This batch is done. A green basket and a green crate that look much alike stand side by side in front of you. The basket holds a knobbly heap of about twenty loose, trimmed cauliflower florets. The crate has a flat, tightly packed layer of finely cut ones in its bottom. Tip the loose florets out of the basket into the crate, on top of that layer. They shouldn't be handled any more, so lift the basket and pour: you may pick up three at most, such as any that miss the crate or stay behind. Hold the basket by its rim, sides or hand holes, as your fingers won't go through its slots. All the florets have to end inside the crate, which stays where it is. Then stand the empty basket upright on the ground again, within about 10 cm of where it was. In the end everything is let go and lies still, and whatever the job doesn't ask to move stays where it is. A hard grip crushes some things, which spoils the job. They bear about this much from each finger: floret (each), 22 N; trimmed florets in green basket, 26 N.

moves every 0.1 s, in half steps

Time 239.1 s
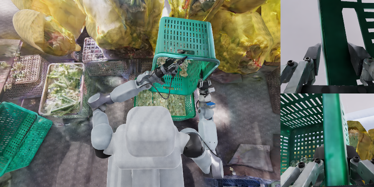C570 R596712369485441579597505522021e600756219 L556666363568429518496522597040e422744318

R514488479518502503490 L523476398526510500490e518514497
R515488483516498503490e447544522 L525478400524508500490
R517488481523496506490e434554533 L532482391528506502490
R520484478527498506490 L535480379530506504490
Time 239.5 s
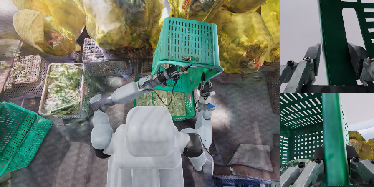C570 R599712365486430570597506525021e590764223 L560666352571430510494508600040e424745317

R513484487518498503490 L527480400524508502490
R507490487514496503490e452534534 L525488406522506502490e516508499
R505488482520492505490e437542545 L528490392528502504490e518510497
R504484478525492506490 L529490380529502506490
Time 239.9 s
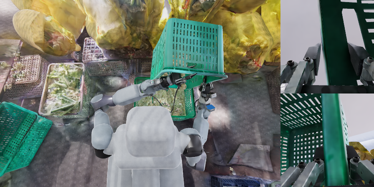C570 R601711361487421560595506529020e582770230 L565666340574433503490494599040e425746318

R501488488516494503490 L521490404520504503490
R501488486514494503490e461522539 L521494406520504503490
R501484480518492505490e449526546 L526496394524500504490
R500480474522490504490 L529496382527502506490
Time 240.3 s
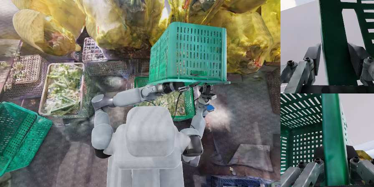C570 R602710357488414550594507535020e575774237 L569667328576436499485482597040e426746318

R497480484518492501490 L521496402520506505490
R501478484516494501490e483510535 L523496404520506503490
R504474476518494503490e481510536 L530498395524502504490
R508466469522494502490 L534496385526504504490
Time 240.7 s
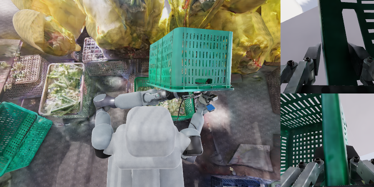C570 R604707352489408538592505539020e572775242 L574667317579439495482469593040e429745320

R503470480518494499490 L523496406518506503490
R504466478518496497490 L523494410518508503490e520472527
R510458469520496499490 L527492402524506502490e527462536
R513448463524496498490 L530492391528506502490
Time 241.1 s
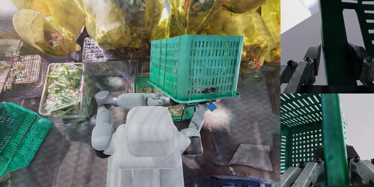C570 R608701346490404525591501542020e572776248 L579666304580441487482456588040e433740324

R504462476516498497490 L520494416518506501490
R502456474516498495490 L514492421518506501490e522458530
R505444460522498496490 L513488411522506500490e525440540
R507434453526500496490 L515486401526508500490
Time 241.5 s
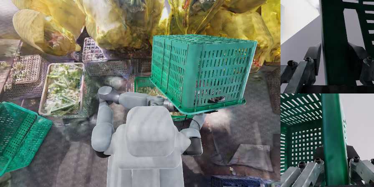C570 R610693339490401512591496542020e573776252 L583664291580444479482444581039e438732330

R504452468518500495490 L511492425518506501490
R498460474514500495490 L503494438514506501490e516448527
R498462472514500497490 L500494442514506499490e510434531
R498464472514500497490 L502496442516506501490
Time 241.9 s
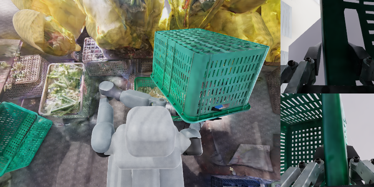C570 R611686334489401503591491541020e574776256 L584662283580446474483437576039e441723335

R498470478512500497490 L500498450512506501490
R497474482510500497490e493500519 L499498456510506499490
R497478484508500497490e493500517 L499498460508506499490e509444519
R495482486506500498490 L499500464506506502490e508432521
